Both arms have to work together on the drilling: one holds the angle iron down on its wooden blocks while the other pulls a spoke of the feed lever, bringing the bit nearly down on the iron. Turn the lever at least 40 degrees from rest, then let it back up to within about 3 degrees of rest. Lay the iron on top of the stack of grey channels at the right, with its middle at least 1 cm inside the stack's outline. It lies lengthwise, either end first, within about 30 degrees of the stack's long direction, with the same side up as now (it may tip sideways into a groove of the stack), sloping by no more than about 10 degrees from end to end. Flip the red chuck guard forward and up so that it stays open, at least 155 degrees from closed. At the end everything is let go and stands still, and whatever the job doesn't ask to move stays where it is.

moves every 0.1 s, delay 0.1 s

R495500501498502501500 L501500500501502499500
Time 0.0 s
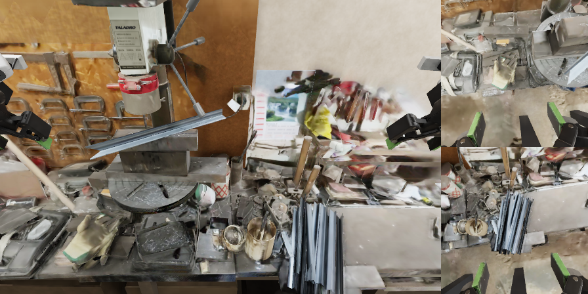C536 R603581363500587550600501498087e586540212 L399582364500588547600500501088e416538215

R489499503496505502500 L502500501502503499500
R476497507492510503500 L504500502504507498495
R468496510488515505500 L506501502505510497495
R463495512486517506492 L506501502506512495492
R464494512486517506492 L506500503507512495500
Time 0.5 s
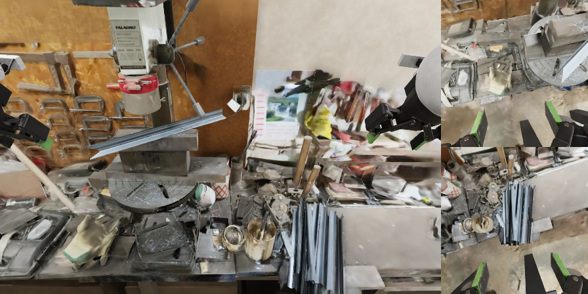C536 R594581364502592540598505483087e584533219 L400582365507586551600497491083e412540213

R463494511487517505490 L506500503507512496491
R462494510487517505500 L507500502507512496495
R463494511487517506494 L507500502506512496491
R463495512486516507500 L506500503506512496500
R462495512486516506494 L506500503507512496493
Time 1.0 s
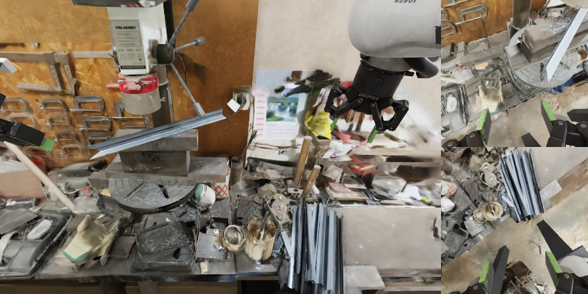C536 R572579371499599513585508448074e579519242 L404582366527578557594492466071e399545210

R462494511486517506500 L506500503507512496500
R462493511487517506493 L507500502507512495492
R463494511487517506500 L506499503506512496495
R462495511486517506494 L506499503506512496492
R462494511486517506500 L506499502506512496500
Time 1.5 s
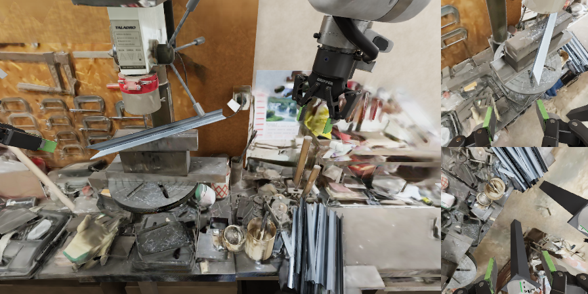C536 R552577377487599490563500422066e579512265 L407582367545569557583491445061e387549211

R462493512486516506494 L506499502507512495492
R461494511487516506500 L506499502507512495500
R461495512487517506494 L505499502506512496492
R462494511487517506500 L505498502506512496500
R461494511486517506494 L505498502506512496493
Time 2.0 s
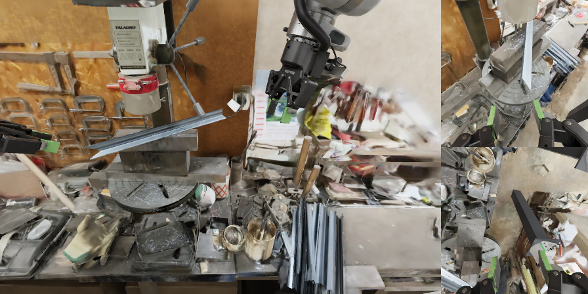C536 R534575383472593475538487409059e580512284 L410582368560559554570493429052e375553214

R461494511486517506500 L506499502506512496500
R461494511487516507493 L506499502506512496492
R461494511487516506500 L505498502506512496495
R466495511489515505494 L504499502506511496493
R469496510490513505500 L503499502505510497500
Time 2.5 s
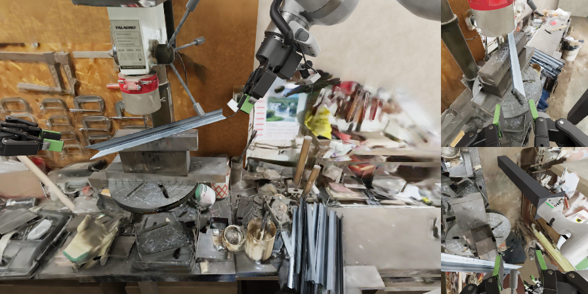C536 R512572389450579464509464407049e581516299 L413582369576548544551498414040e362558221

R479496506493510504500 L502500501503507498500
R486497503496506502500 L501499500502504499500
R494499502
R497500501
hold
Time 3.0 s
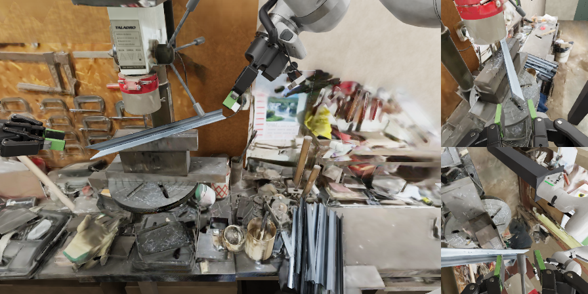C536 R504571392442573465499456410046e581517303 L414581370581544539543500410036e357560225

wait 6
R492501498 L507504505
R485503497 L514508510
R474506495 L525514518
R469508494 L529516522
R471508495500500500493 L529516522
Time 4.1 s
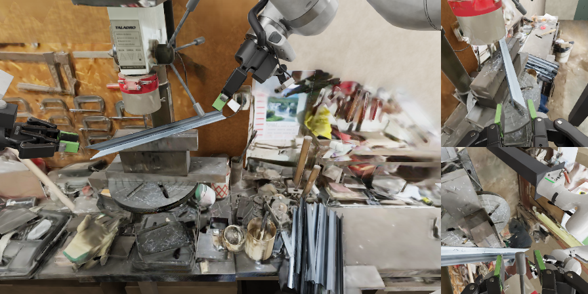C536 R496572390442573464499456410046e580517304 L422586373581544538543500410036e354559230

R476507497500500500493 L525515520
R487505499500500500492 L511510519500500499486
R492503499 L500504519500500500486
R497501500500500500461 L494500514500500500484
R499501500500500500463 L497500508500500500493
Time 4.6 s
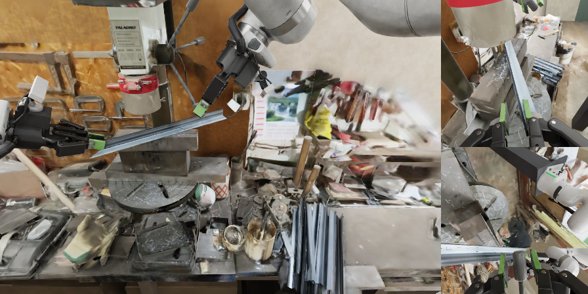C536 R487575389442573464499455410036e578518306 L429591382582543538543500410025e348554242

R500501500500500500464 L499503503500500500492
R500500500500500500474 L498504503
R500500500500500500481 L500503502500500500483
R500500500500500500481 L500503502500500500486
R500500500500500500481 L500502502500500501488
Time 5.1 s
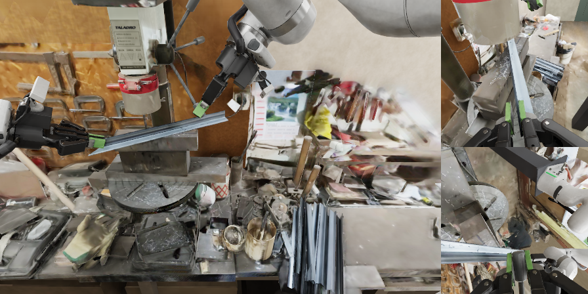C536 R487575389442573464499455411019e578519306 L429592384582543538542500409012e347553244

L500501502
L500501502
L500501502
L500501502
L500501502
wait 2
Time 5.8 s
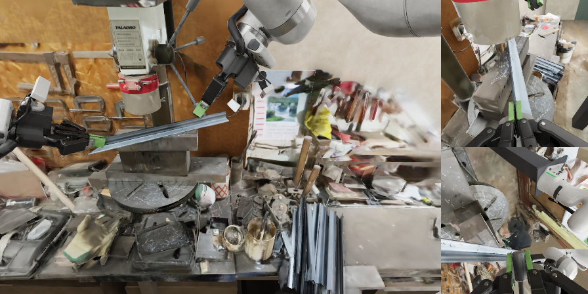C536 R487575389442573464499455411019e578519306 L429592384581544538542500409005e347553246

hold
L500500503500502500496
L500498505500504500496
L500498512500510499496
L500498516500515499496
L500498520499518499496
L499498521499518500496
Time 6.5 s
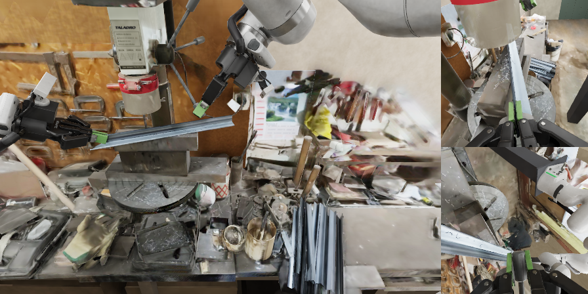C536 R487575389442573464499455411019e578519306 L429592389587543525527500404005e344552257

L498499519500517500496
L498499516500516500496
L498499511500512500496
L498498507500508500496
L497502501500503499496
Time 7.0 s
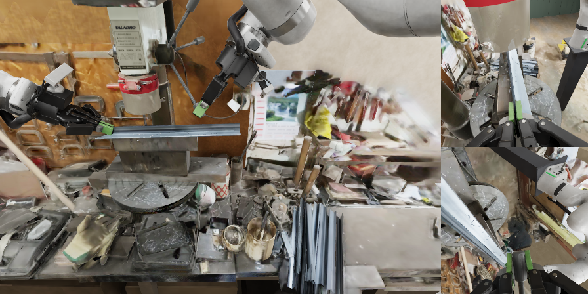C536 R487575389442573464499455411019e578519306 L429592398590544503503500400005e340553280

L497505498
L498508498
L498511498
R500502504504500500490 L498511498
R500503508507500500490 L498511497
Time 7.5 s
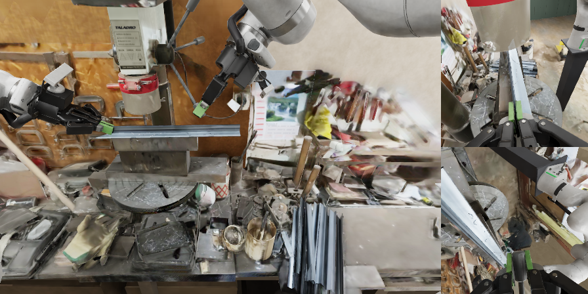C536 R487575389442573465499456410019e578518305 L429592398591543501500501400005e340554282

R500506517515500500490 L498511497
R500508524520500500490 L498511497
R500507529524501500490 L498511497
R500505529524501500490 L498511497
R500502530524501500490 L498511497
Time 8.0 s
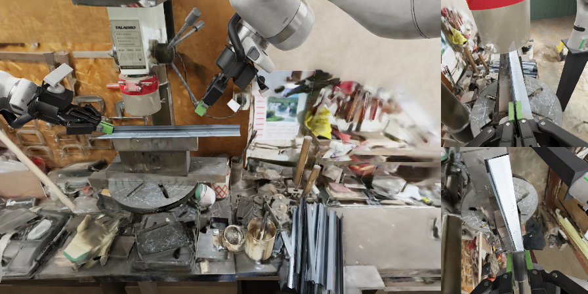C536 R487579401442581490500487401019e577516300 L429592398591542501500501400005e340555282

R500500530523501500490 L498511497
R500497529523500500490 L498511497
R500495528522500500490 L498511497
R500496520516501500490 L498511497
R500497512510501500490 L498511497
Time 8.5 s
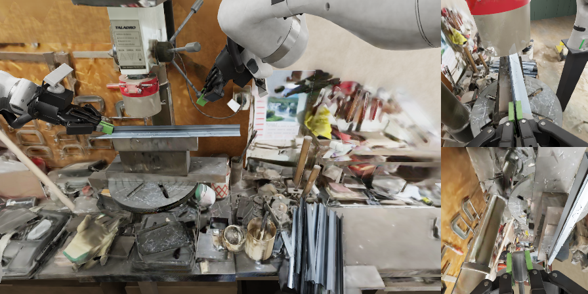C536 R487578415442579521500525403019e576515295 L429592398591542501500501400005e340555282

R500499505504500500490 L498511497
L498511497
L498511497
L498511497
L498511497
L498511497
L498511497
L498511497
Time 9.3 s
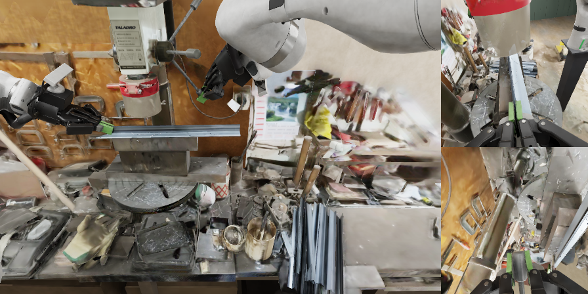C536 R487577418442577528499534406019e576515294 L429592398591542501500501400005e340555282

R500502496497500500490 L498511497
R500504492493500500490 L498511497
R500505482486500499490 L498511497
R500506475480500499490 L498511497
R500504471477500499490 L498511497
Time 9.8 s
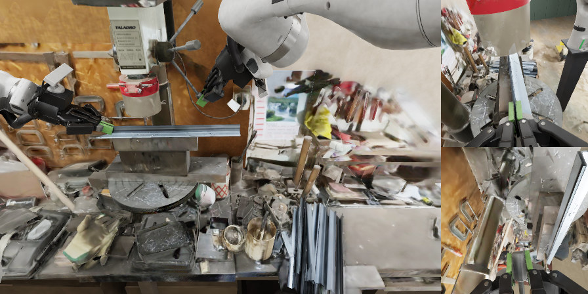C536 R487578414442579520499523403019e576515295 L429592398591542501500501400005e340555282

R500502471477500500490 L498511497
R500498471477500500490 L498511497
R500496470477499500490 L498511497
R500493472478499499490 L498511497
R500492473479500499490 L498511497
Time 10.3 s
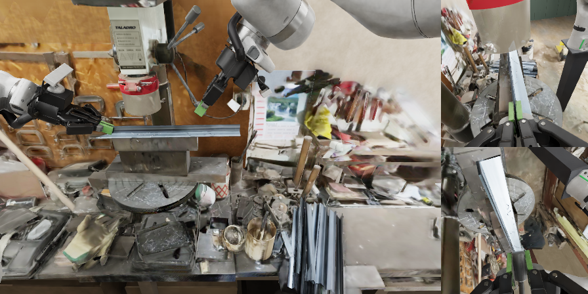C536 R487578397442579480499475403019e577517301 L429592398591542501500501400005e340555282

R500493481485500500490 L498511497
R500495488490500500490 L498511497
R500497495496500500490 L498511497
R500499498 L498511497
L498511497
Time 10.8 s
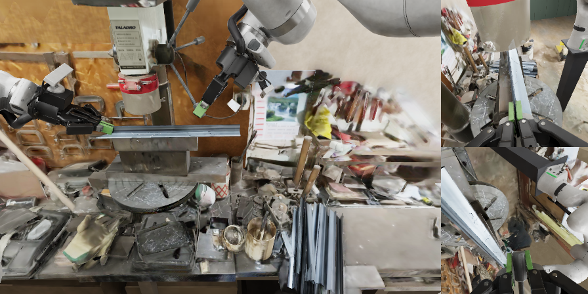C536 R487575389442573464500456410019e578518306 L429592398591542501500501400005e340555282

L498511497
L498511497
L498511497
L498511497
L498511497
L498511497
L498511497
L498511497
R500500499499500499527 L498505497
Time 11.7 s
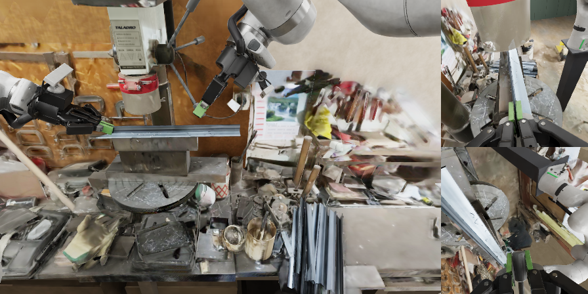C536 R487575389442573465499456410019e578518305 L429592398591542501500501400005e340555282

R501499499499500500527 L498500497
R510501501499500500527 L505500498
R519502503500500500520 L511500498
R524508507508499500511 L524500499
R522512510516499501500 L532500500
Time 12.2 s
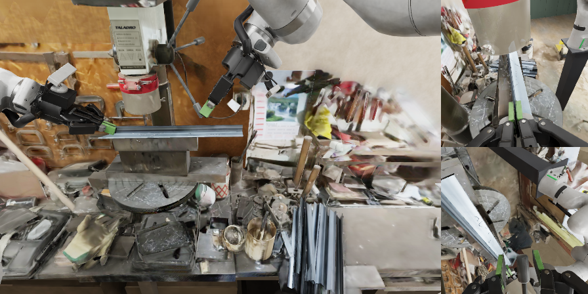C536 R492576390442574466500458409044e578518303 L432592398590543500500501400005e340554283

R512516511521499500500 L533501500
R504517510521499500500 L530501500
R495521511520499500500 L520501500
R494527510519499501500 L513501499
R492528506511499501500 L504500499
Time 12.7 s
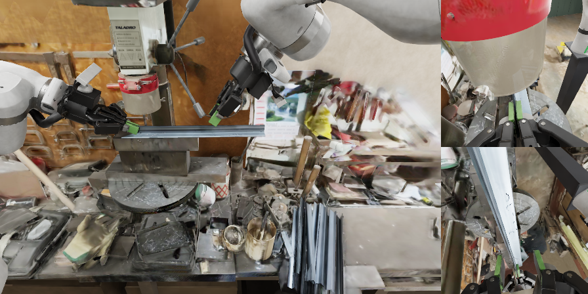C536 R495584396443582494502494400045e578514292 L447592399590543500500501400005e342553288

R490526501
R491516501499500500495
R495510503500500501495
R498504501500500500460
R499502500500500500460
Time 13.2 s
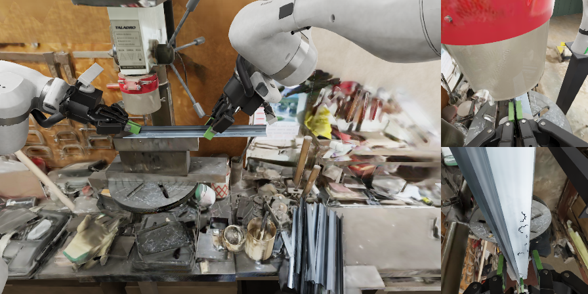C536 R492594397442582498503500400039e577514292 L447592399590543500500501400005e342553288

R499501500499500500462
R500501500499500500471
R500501501500501500475
R500501501500501500475
R500501501500501500475 L500500499499501500514
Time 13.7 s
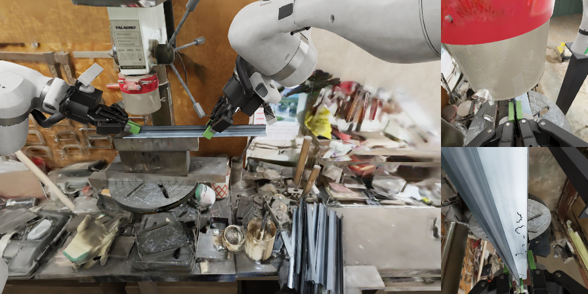C536 R491594397442582498503500400025e577514292 L447592399590543500500500400005e342553288

L500499499499501500514
R505499501 L495493500500500500511
R511497501 L489485504
R530496501 L486476511500500497491
R545496501 L487471518499501494494
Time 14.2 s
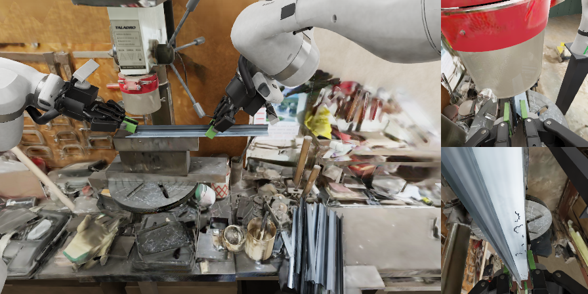C536 R493594398443582499502500400025e577514291 L445589398590543501500501400016e342552287

R552496500500499501490 L495474530500501490489
R548496500500498501490 L502479535500501489494
R550495500500491501490 L506480529500501490492
R555494500500485501490 L505478520500501493500
R559497501499481501490 L505478506500500497500
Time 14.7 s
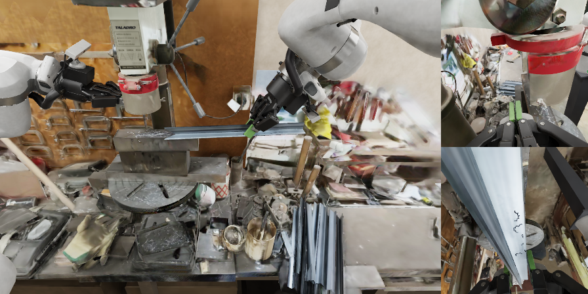C536 R522594398443582495510501401025e581513287 L444576412596527499499500400002e341560298

R557500503499480501490 L506481499
R554510503499481500490 L506494492
R553517504500481500490 L504506489
R546530504500484500490 L501517483
R541537505499486501490 L500521480
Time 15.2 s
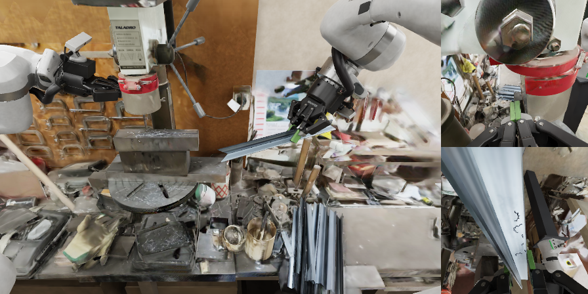C536 R553601399448582475543500410024e588516300 L446573409596526499499500400001e340559297

R536543505500488501490 L500523473
R534543505500489500490 L501521469
R533543506500489500490 L500515464
R532544506500489500490 L500510462
R532545507500489501490 L500503461
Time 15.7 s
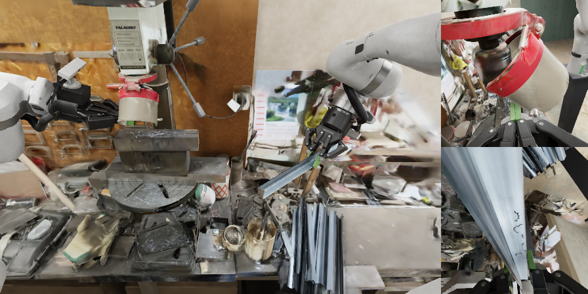C536 R571623401454582465560499420024e593522314 L446583395597526499499500400001e336563285

R532546506500489501490 L500499461
R529546505500490500490 L501491462
R528548506500491500490 L501486463
R523549504500492500490 L500478466
R521551504500492501490 L500474468
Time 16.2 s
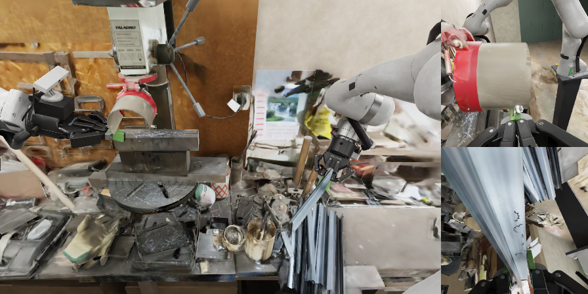C536 R587651403461582457574500433024e599535329 L446582374597526499499500400001e336565264

R518553504500493500490 L500468473
R516553504500494500490 L500465477
R512553504500494500490 L500462484
R509554503499495500490 L500460489
R505551502499496500490 L500457497
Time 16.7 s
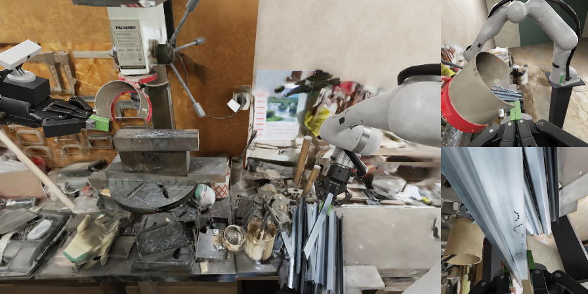C536 R596681405466582453581500442024e603552342 L446566360597526499499500400001e338567251

R503548502 L500456502
R502535502 L500462507
R502527501500498500490 L500468510
R501515501 L500478509
R500509501 L500485506
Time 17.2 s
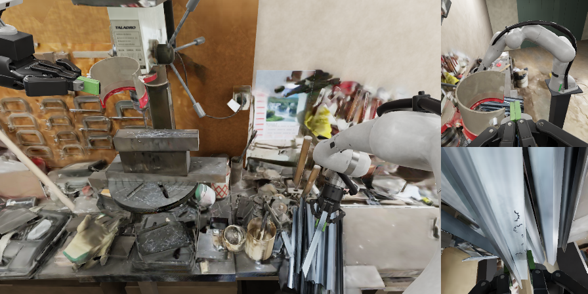C536 R598707405468582452583500445024e604570350 L446546361597526499499500400001e338564255

L500493503
R501497501 L499496502
R501496500 L499498502
R500496499 L499498502
R500497499 L499498502
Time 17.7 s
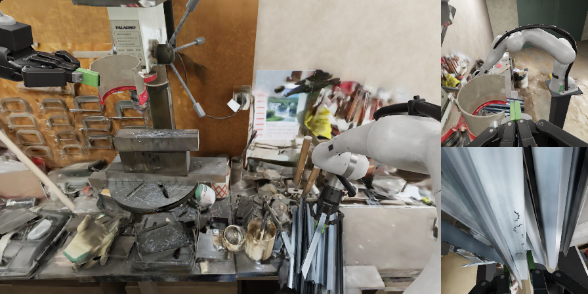C536 R598709405469582452584500445024e604572351 L446543362597526499499500400001e338562256

L500499502
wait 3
R500502500
R500506500
R500508501
R500508502
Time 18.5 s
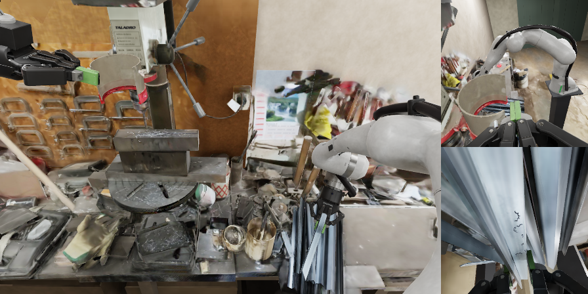C536 R598709405469581451584499446024e604572351 L446543362597526499499500400001e338562257

R500506502
R500506501
R500507501
R500508501
R500509501
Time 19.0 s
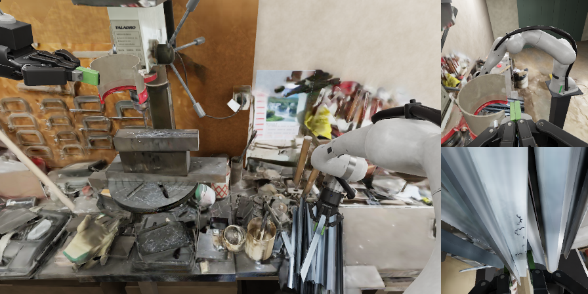C536 R598711405469581451584500446024e604574351 L446543362597526499499500400001e338562257

R500511501
R500500500
R500500500500500500490
hold
hold
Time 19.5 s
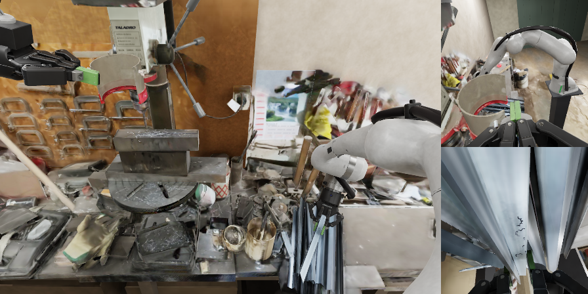C536 R598711405469581451584500446024e604574351 L446543362597526499499500400001e338562256

R500501501500500500516 L496500497
R500500501500500500516 L492500495
R500497501500500500517 L480500489500500500514
R501495500500500500511 L472500483500501500509
R501488499500500500505 L466500485500501500540
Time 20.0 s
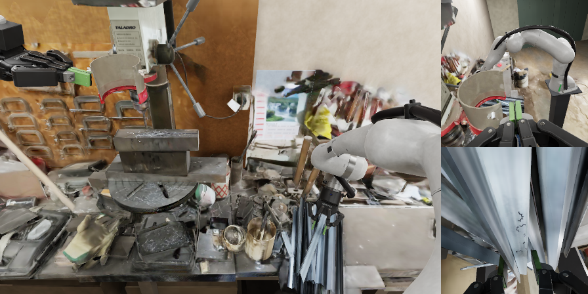C536 R598710405468581450584500446038e604574351 L443543361597526500500500400003e339563254

R500482499 L466500489500500500534
R500469499500500500516 L470499493499501500540
R500463499500500500514 L474499493499501500540
R500458498500500500534 L482500496500501500540e504498493
R500458498500501500526 L489500496500500500540e505495493
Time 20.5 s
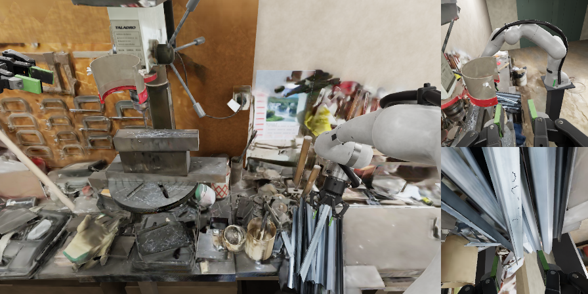C536 R598695405468581450584500446056e603564348 L425543357597526499499500400042e339568247

R500470498500501499530 L496500496500500500540
R500482498500500499525 L499499497500501500534
R499497498500500500516 L501499497500501499525
R500502499500500500507 L501499498500501499517
R501502500 L499499498500500500508
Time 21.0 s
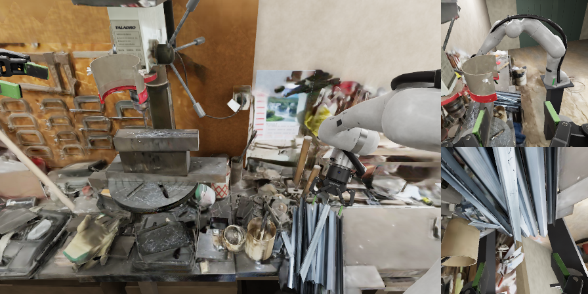C536 R598683405468581450584500446088e602555344 L423543357597526499499500400084e340567246

R501502500 L500499497
R501502500 L500499498
hold
hold
hold
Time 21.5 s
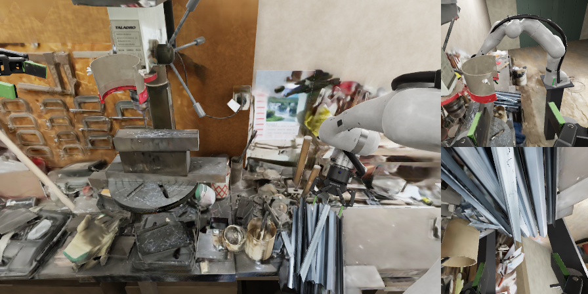C536 R598683405468581450584500446087e602555344 L423543356597526499499500400088e340567246

hold
hold
hold
hold
hold
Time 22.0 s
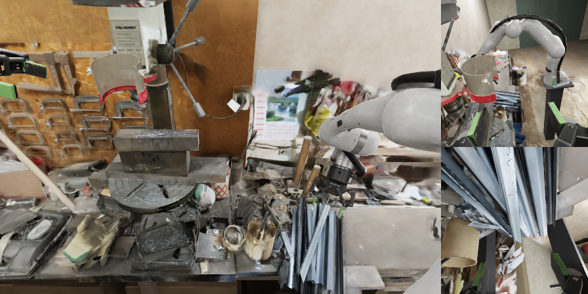C536 R598684405468581450584500446087e602556344 L423543356597526499499500400088e340567246

hold
hold
hold
hold
hold
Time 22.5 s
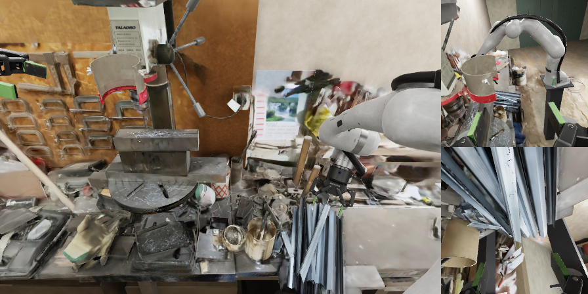C536 R598684405468581450584500446087e602556344 L423543356597526499499500400088e340567246

hold
hold
hold
hold
hold
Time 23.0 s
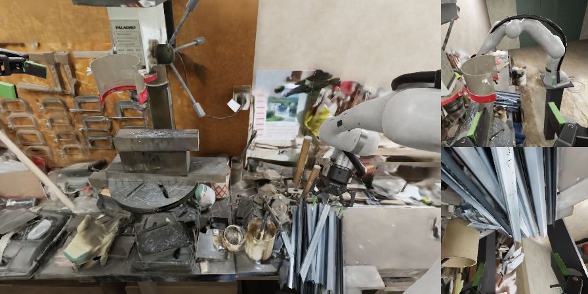C536 R598684405468581450584500446087e602556344 L423543356597526499499500400088e340567246

done
